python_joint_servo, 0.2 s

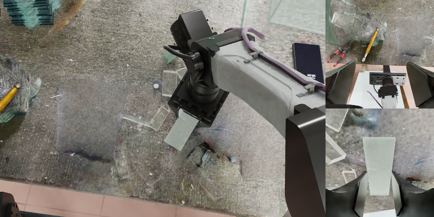R joints 29 104 65 -46 7 51, 269 -73 19, 14 -6 -99, -39 -92 0, 40. L joints 12 86 110 -88 4 10, 272 278 296, 43 1 -90, 1 -100 -1, 87. Camera 1 2 699, 38 -2 -93, 13 -99 8
right.servo_j([0.499, 1.812, 1.132, -0.803, 0.117, 0.898])
right.gripper.move(0.040)
left.servo_j([0.203, 1.502, 1.912, -1.539, 0.076, 0.173])
left.gripper.move(0.087)

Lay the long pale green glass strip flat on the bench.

right.servo_j([0.493, 1.800, 1.121, -0.789, 0.137, 0.924])
right.gripper.move(0.029)
